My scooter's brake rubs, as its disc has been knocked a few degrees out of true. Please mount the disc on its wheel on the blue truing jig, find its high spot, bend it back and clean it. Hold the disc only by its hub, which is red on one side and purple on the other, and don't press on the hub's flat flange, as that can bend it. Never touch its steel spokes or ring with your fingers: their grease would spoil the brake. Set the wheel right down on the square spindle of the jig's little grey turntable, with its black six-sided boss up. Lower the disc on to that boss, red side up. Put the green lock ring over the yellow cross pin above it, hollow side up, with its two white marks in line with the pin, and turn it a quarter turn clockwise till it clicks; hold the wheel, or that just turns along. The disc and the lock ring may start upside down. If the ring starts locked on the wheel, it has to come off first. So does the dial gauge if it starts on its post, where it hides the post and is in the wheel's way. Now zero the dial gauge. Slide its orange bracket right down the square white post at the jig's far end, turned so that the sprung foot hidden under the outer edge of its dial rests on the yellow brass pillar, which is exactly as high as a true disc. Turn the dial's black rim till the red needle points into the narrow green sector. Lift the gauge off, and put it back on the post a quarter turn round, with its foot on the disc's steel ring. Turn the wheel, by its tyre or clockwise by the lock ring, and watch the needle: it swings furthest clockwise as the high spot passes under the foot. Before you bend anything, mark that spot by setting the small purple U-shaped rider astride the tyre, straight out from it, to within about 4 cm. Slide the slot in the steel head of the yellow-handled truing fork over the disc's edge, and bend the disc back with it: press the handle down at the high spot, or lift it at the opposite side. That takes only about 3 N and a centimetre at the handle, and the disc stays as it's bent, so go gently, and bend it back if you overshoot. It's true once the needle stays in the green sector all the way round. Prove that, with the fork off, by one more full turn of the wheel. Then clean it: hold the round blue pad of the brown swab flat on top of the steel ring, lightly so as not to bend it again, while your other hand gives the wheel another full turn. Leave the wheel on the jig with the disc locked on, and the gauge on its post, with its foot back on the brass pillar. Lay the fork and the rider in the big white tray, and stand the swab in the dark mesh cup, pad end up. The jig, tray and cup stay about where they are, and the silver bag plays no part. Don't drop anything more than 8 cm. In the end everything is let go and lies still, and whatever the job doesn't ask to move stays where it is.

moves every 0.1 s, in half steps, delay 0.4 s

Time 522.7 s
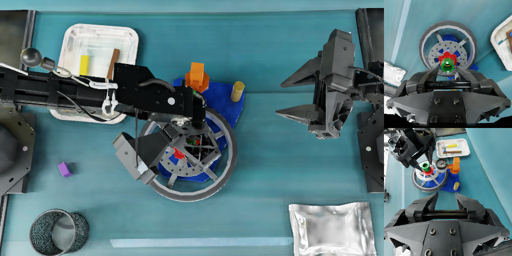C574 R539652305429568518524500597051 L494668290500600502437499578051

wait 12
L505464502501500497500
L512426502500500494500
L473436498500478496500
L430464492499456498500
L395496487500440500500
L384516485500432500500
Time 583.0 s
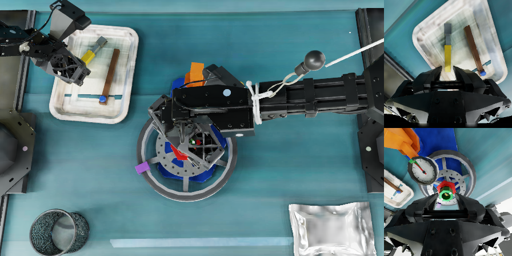C574 R494670290499600498570500429051 L427691343516597520581499441033

L508464510504500498500
L514432514505500496500
L529422503497488497500
L541430485485478500500
L568454459473460507500
L589470444464446513500
L586488445469450515500
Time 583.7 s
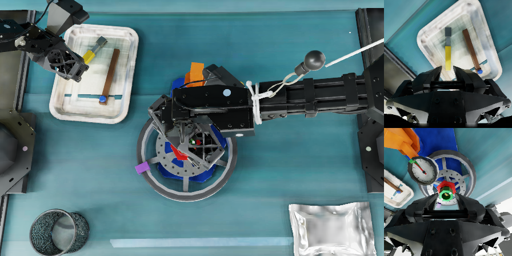C574 R494670290499600498570500429051 L427685344516597520582499442034

L570500454477460518500
L537518474487476512500
L514530486494492507500
L505522496
L501512497
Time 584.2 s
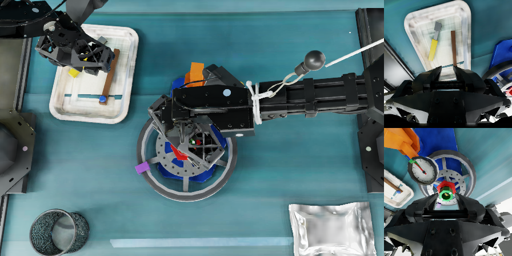C574 R494670290499600498570500429051 L442677336505600503597496475034

L500506496
L498506496
L500506496
L500504496
L498504496
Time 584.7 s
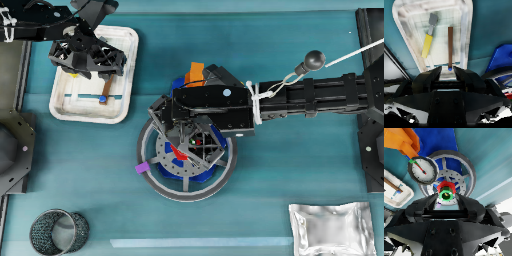C574 R494670290499600498570500429051 L445680334501600500598499481034

hold
hold
hold
hold
hold
hold
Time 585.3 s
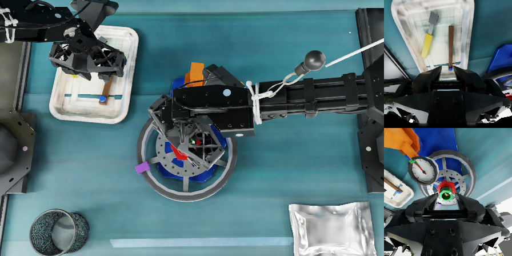C574 R494670290499600498570500429051 L445681334501600499598499482034

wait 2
L511512500
L521524498
L519520499
L513518501
L508518503
L505520502
L500516500
L498514501
L498514501
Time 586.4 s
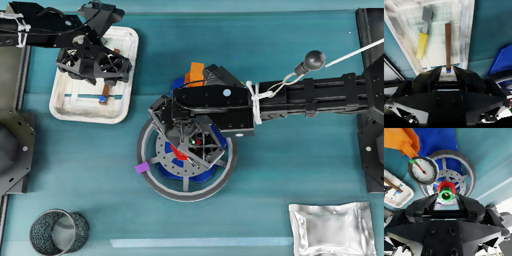C574 R494670290499600498570500429051 L447686333500600499598500482034

L500516500
L500516500
L501514502
L500508500
hold
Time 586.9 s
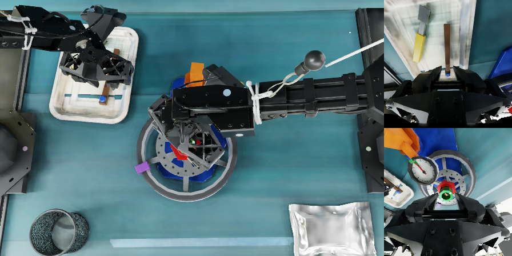C574 R494670290499600498570500429051 L447690333501600499598499482034

hold
hold
hold
L500500500500500500465
L500500500500500500465
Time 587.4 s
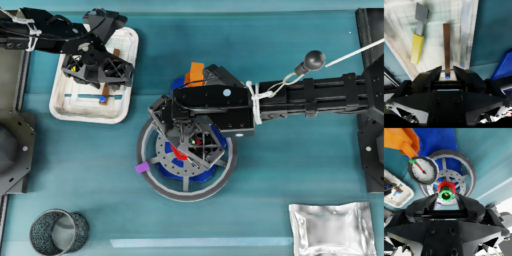C574 R494670290499600498570500429051 L447692333501600499598499482034

L500500500500500500480
L500500500500500500487
L500500500500500500487
L500500500500500500487
L507466506501500497490
L515434509
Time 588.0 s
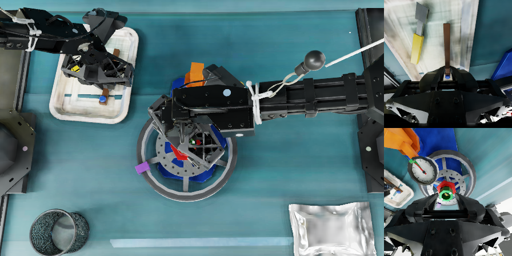C574 R494670290499600498570500429051 L447692333501600499598499482013

R496464502501500502500 L522410506507506491490
R490426502502500504500 L525404498509512485490
R500406500501476513500 L541410474519532473490
R515406500501452519500 L555416454525552461490
R522406500508428529500 L569414441531560450490
R524408501512414534500 L578410442534560447490
R523406499520408537500 L581406445535556444490
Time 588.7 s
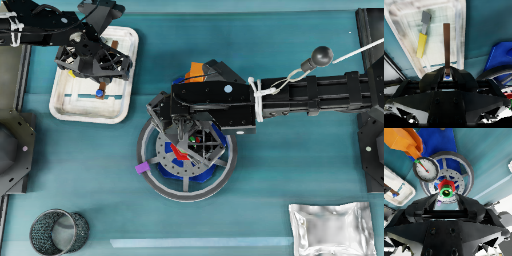C574 R494664290499600499572500431051 L449680332504600502597496477013

R523408499525408539500 L584406446535556444490
R522410500531410539485 L585404448535552442490
R522410500536412539485 L582402447535548442490
R522410500542416539491 L583400444537544442490
R520412501546418537500 L583398444536542440490
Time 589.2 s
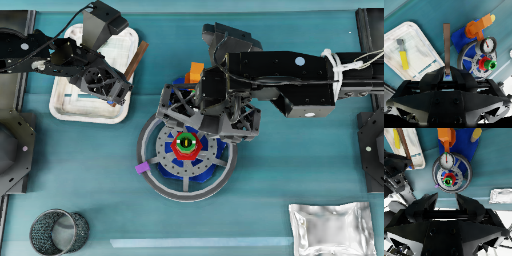C574 R498641289475597499596525486051 L464661319543589514572476435013

R518412501552420537500 L587388443537540437490
R516412502556424537500 L590376446537534433490
R515412500561428538500 L587380443537530433490
R515414500565432538500 L584390442536528435490
R511422500565440536500 L580400443532522437490
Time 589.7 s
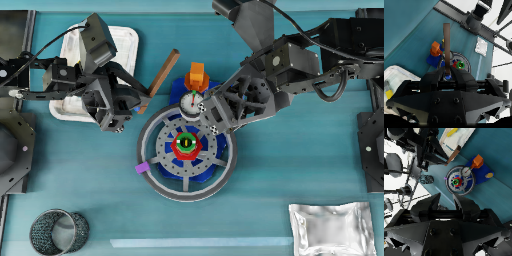C574 R505618288446584500568543560037 L481641305580559512532475409013

R504430500563448532500 L576404443532520437490
R483470501539470521500 L549432462521512457490
R464508497515488509500 L525458483510504477490
R465526499 L512474497503500490490
R471528499 L510478503501500493490
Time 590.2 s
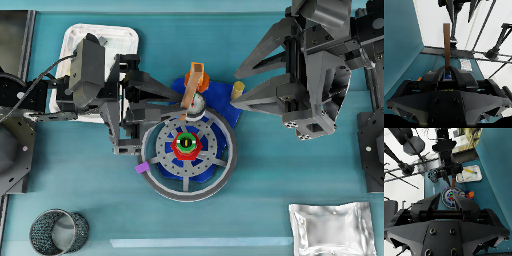C574 R512596287423564501512512599037 L496622293599515502503494400013

R478524498 L508476503501500493490
R478524498 L508480503502498495490
R480524499 L505484502
R480524499 L503490501
R485516500 L501496502
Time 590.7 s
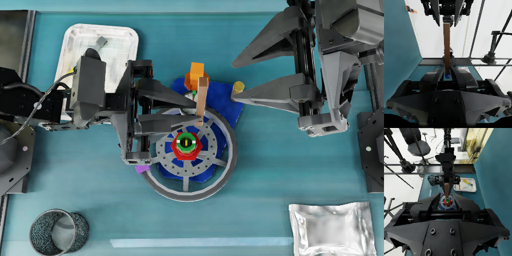C574 R511593287418557502502500600037 L500618289600503498498500400013

R491510499
R496504500
hold
hold
hold
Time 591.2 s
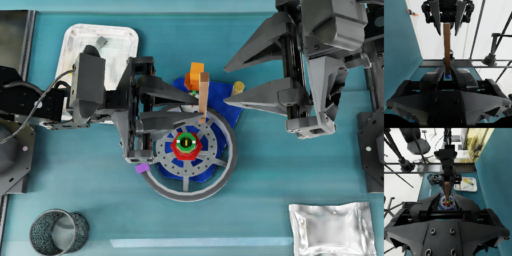C574 R508595287419558501502501600037 L501616289600501499499501400013

R487494501
R475488502
R470494501501500497500
R472498501
R477504501
R483500501
R487494499
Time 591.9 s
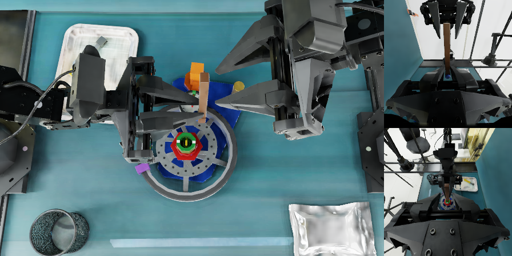C574 R505597287420559501502501600037 L501615289600501499499501400013

R491494499501500502500
R491500499
R491498499
R491502499500500500500
R494500500
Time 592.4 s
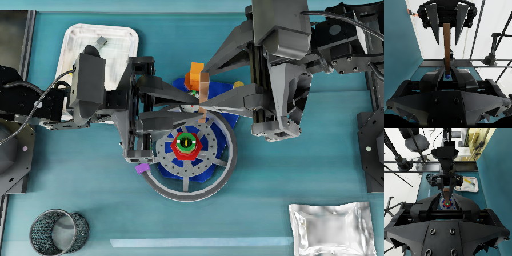C574 R501600287421561501502500600037 L501616289600501499499501400013

R497496499
R499490498
R499488498
R501488497
R501488497
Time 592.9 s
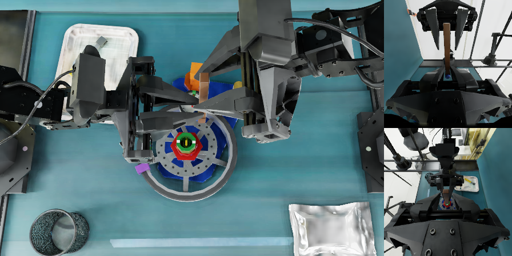C574 R499602287422562501502500600037 L501616289600501499499501400013

R500488500
R502490499
R502492499
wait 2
R500496500
hold
R502498499501500502463
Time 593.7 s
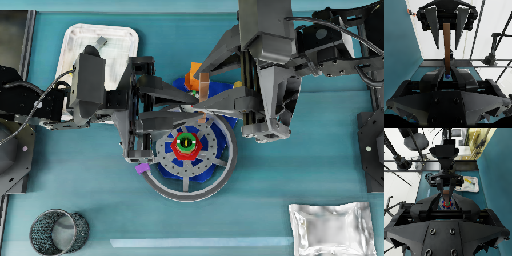C574 R499602287421562501502500600037 L501616289600501499499501400013

R502498499500500500463
R502498499500498500478
R502500499500498500487
R502500499500500500487
R502500499500500500487
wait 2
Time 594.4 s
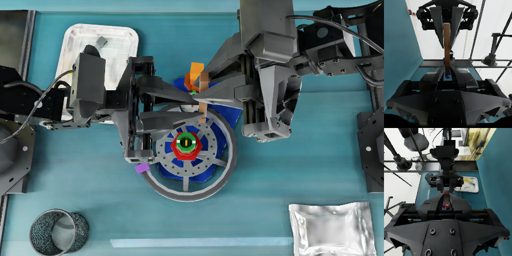C574 R499601287421561501502500600013 L501615289600501499499501400013

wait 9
L500502500500500500518
L500504500500500500518
L500500500500500500514
R496510500
R496510500 L500504500
R496510500
R496510500
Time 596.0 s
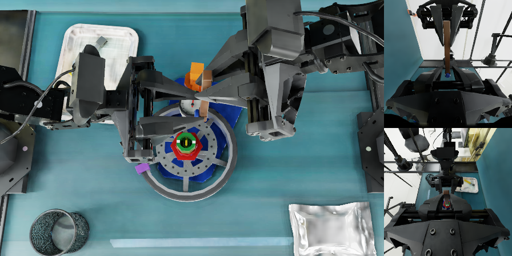C574 R500600287420560501502500600013 L501615289600501499499501400029

R496510500 L474512500499500503500
R496506500 L448522500500500504500
R497504499 L439520499496500506500
L442512500494500507500
R503544475529482482490 L467518498466498523500
R508584451556466464490 L488520498440496538500
R510610429573450451490 L502536499427488549500
